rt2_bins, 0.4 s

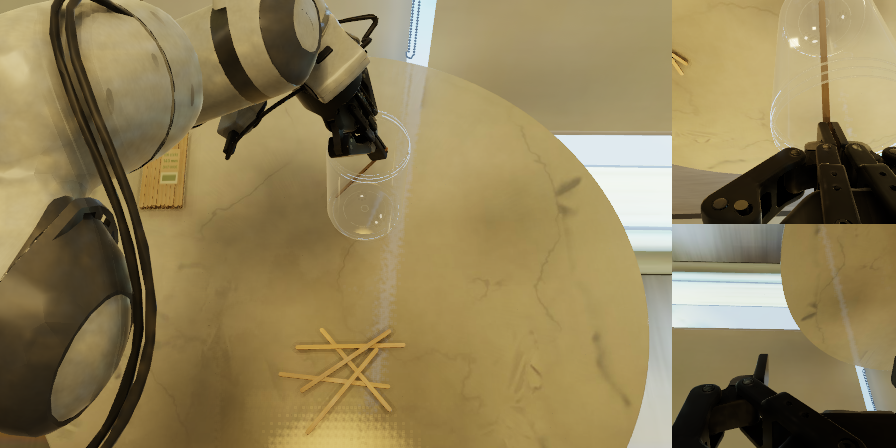R 342 -362 376, 45 1 -89, -1 100 1, 88. L 573 -47 157, -8 -45 -89, 99 -16 -1, 4. Camera -3 -2 958, 51 0 -86, 0 -100 0

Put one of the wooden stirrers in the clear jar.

0 128 128 128 128 128 128 0 128 128 127 128 129 128 211
